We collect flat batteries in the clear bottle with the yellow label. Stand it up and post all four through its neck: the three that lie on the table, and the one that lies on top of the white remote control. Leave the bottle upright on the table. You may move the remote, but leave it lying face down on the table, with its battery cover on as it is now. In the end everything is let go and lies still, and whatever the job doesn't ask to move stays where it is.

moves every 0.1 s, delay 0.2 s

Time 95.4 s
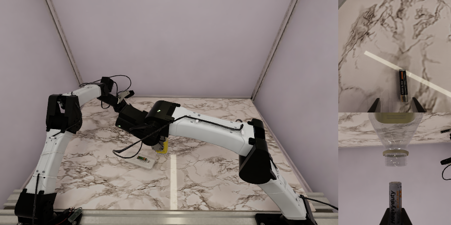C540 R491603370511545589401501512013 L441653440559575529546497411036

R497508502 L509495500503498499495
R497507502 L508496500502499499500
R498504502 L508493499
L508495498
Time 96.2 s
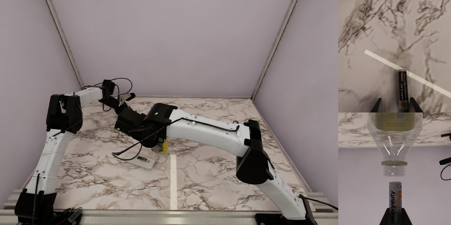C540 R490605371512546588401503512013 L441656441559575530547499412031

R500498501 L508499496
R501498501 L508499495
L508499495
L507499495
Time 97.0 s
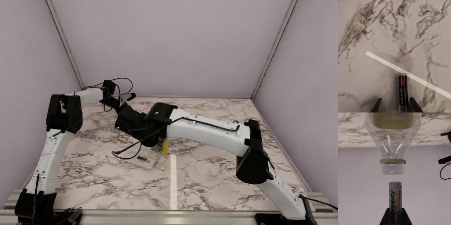C540 R490605371512545588401502512013 L443656441560574532548499412031

L499499498
L498499498
L498499498
R502499500 L498499498
R503499501 L498499499
R502498501 L499499499
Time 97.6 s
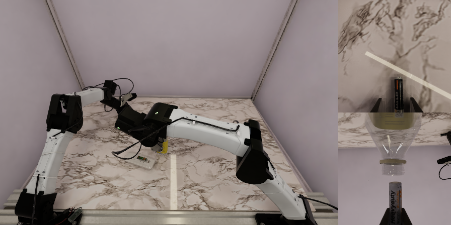C540 R490605371512545588401503512013 L444656440560574531547499412031

R502495501
R501492501
R501492500
R501492500
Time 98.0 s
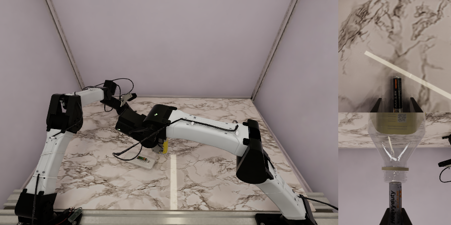C540 R491607371513546588401504512013 L444656440560574531547498412031

R501493500
R501495500
hold
hold
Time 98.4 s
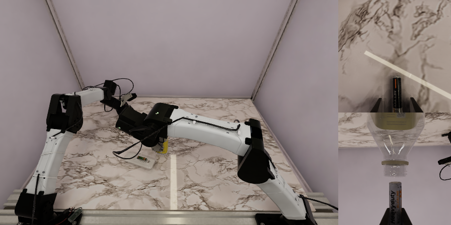C540 R491605371512545588401502512013 L444656440560574531547498412031

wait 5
R499502500
R500503500
R499505500
R500507500
R500508500
R500508500
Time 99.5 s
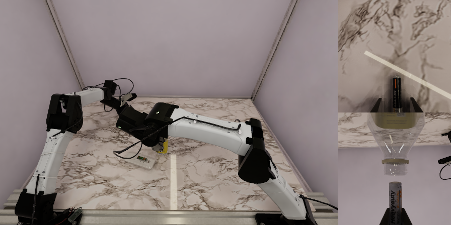C540 R491606371512545588401503512013 L444656440560574531547498412031

R499506500
R499503500
hold
R500501500
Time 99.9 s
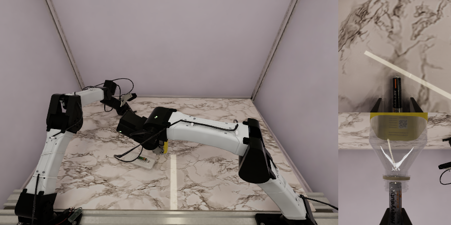C540 R491610371513546588401504512013 L444656440560574531547498412031

R500502500
hold
hold
R500497500
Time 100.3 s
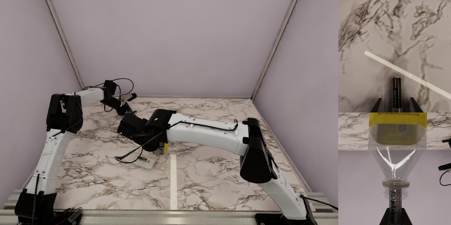C540 R491612371512546588401504512013 L444656440560574531547498412031

R500496500
R500497500
R500497500
hold
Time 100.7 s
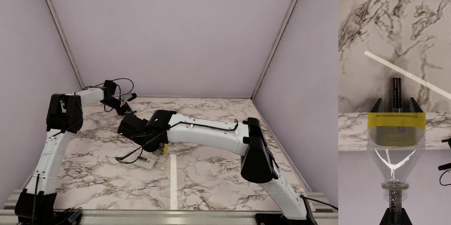C540 R491611371512545588401503512013 L444656440560574531547498412031

hold
R500499500500500500518 L500499500501500500469
R500499500500500500518 L500499500501500500469
R500499500500500500517 L500500500501500500483
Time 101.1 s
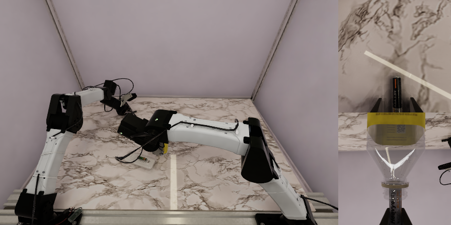C540 R491611371512545588401503512014 L444656440560574530547498412017

L500500501501500500492
L500500501501500500492
L500500501501500500492
hold
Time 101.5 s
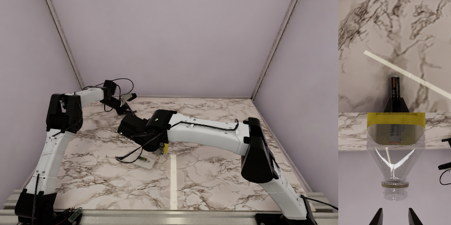C540 R491611371512545588401503512030 L444656440559575530547498412009

R504495496499501501500 L500494500
R509491493498502501500 L500487499
R521488493495505502500 L500477492495495499492
R531487494493508504500 L500468486490490499492
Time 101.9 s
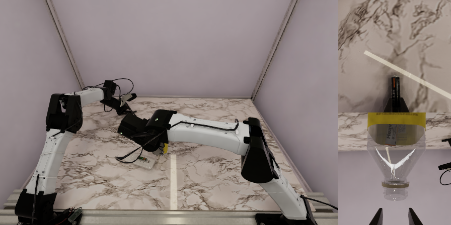C540 R492611371512546588401504512030 L443656439559575530547498412009

R542489498491511505500 L502460480486485499492
R549493502489513506500 L504456476483482498492
R552499504488513505500 L507461470480481498492
R552507503487513503500 L509468466478480498492
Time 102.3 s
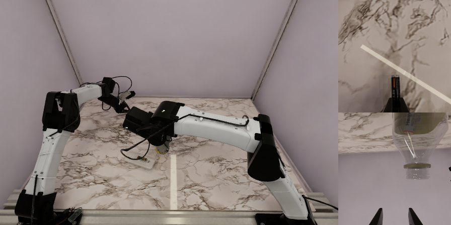C540 R501604371516551584402498519030 L442648435556578529557489418009

R550512502486512502500 L509475463476479498492
R547514503486512502500 L509478462475479499492
R547514503486512502500 L509478462475478499492
R547512504486512503500 L509477462476478499492
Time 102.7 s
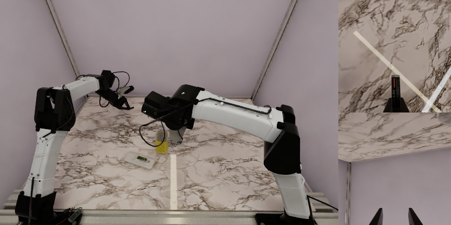C540 R516602374523560576405496532030 L444638426552582522570473434009

R547512504486512503500 L510476462476478499492
R546512503486512503500 L511475461476478499492
R545513504486511503500 L512476462476478499492
R545515503486511502500 L514477462476478499492
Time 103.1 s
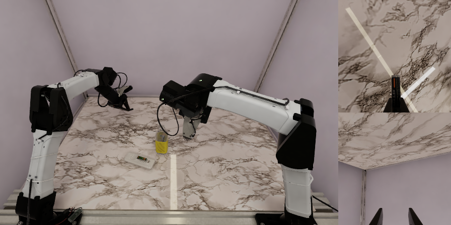C540 R531601378528569567410495544030 L446632415549586514581461456009

R542515503485511502500 L515475463477478499492
R540515502485510502500 L516473464477477498492
R532515500484510503500 L518470465478477498492
R525513499484509503500 L519469466478477498492
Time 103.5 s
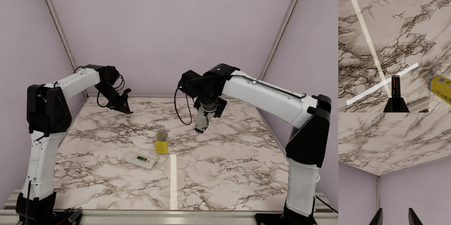C540 R545601382533576556417495556030 L450628404547588503587454483009

R514511496487506502500 L522469466478478498492
R504510495491503501500 L524469465478478497492
R498516494492501498500 L526470464477478496492
R496517495493500498500 L527470464477478496492
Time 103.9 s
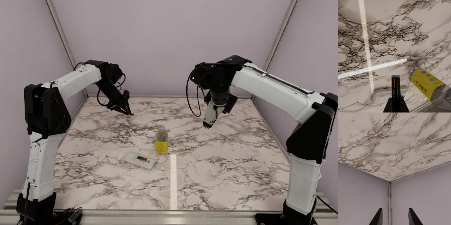C540 R553600383533582547422495563030 L454622395546589495589455511009

R496517496494500497500 L529469466477477496492
R496516497494500498500 L531469468477477496492
R496515498495500497500 L533470469477477496492
R497513499496500498500 L534471470476477496492
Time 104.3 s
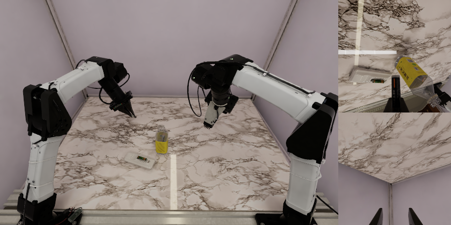C540 R553601382533583545422497563030 L461616386548587487583459537009

R498507499 L535472471476477495492
L537472472476477495492
L539474475475477496492
L541474477476478496492
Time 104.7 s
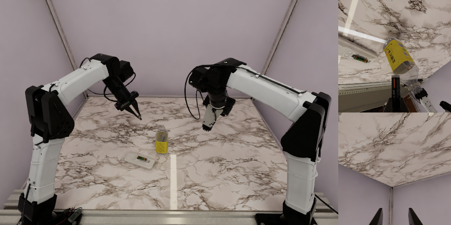C540 R552605382535584542422501563030 L470611378552583480573469561009

L532479484481483496492
L530490487480484497492
L528496491481486498492
L529497494482486497492
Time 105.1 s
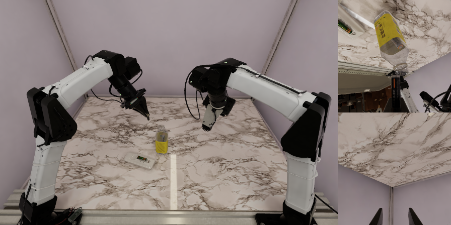C540 R552605382535584542422501563030 L479604372558578477560478577009

L526498495485490497492
L525504497485490497492
L523507500486491498492
R501498500 L523508501487491497492
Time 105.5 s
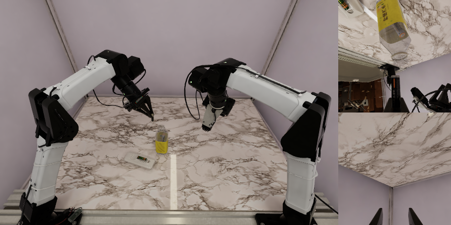C540 R552605382535584542422501563030 L483602370561575475551487585009

R501498500 L522510500487492498492
R501498500 L521511500487493498492
R501498500 L520511500488494498492
R501497500 L519513500489495498492
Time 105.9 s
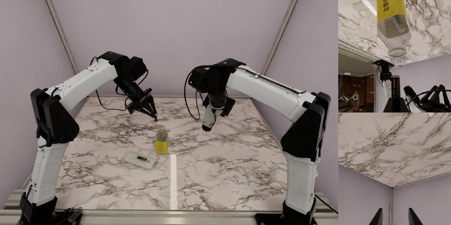C540 R552605382535584541422502563030 L487602370564573475543494590009

R500497500 L516514500490497498492
R500497500 L514513500492499498492
R500498501 L512510500494500498492
L511510500495500498492
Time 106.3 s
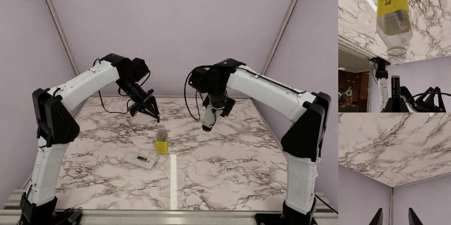C540 R552605382535584542422502563030 L489603370565571474538498592009

L510510500495501498492
L510510499495501498492
L509508499496501499492
L507506500497501499492
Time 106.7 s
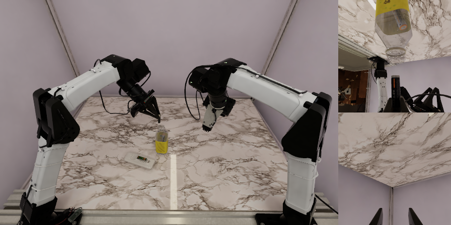C540 R552605382535584542422501563030 L490604370566570473538500592009

L503502500
L501497501
L499494501
L499494501
